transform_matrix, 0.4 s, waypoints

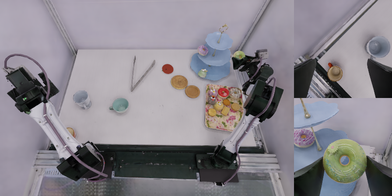R 538 -474 180, 96 24 12, 25 -97 -4, 62. L 198 497 302, 53 57 -63, 73 -69 -1, 86. Camera -178 14 941, 50 3 -86, 3 -100 -2
right matrix: -0.110 0.249 0.962 0.538 -0.073 -0.968 0.242 -0.474 0.991 -0.044 0.125 0.180; gripper: 0.062
left matrix: 0.435 0.728 0.531 0.198 0.453 -0.686 0.569 0.497 0.778 -0.007 -0.628 0.302; gripper: 0.086

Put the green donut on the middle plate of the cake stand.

right matrix: -0.152 0.317 0.936 0.597 -0.063 -0.948 0.311 -0.439 0.986 -0.011 0.164 0.182; gripper: 0.043
left matrix: 0.436 0.728 0.530 0.198 0.454 -0.686 0.569 0.497 0.777 -0.007 -0.629 0.302
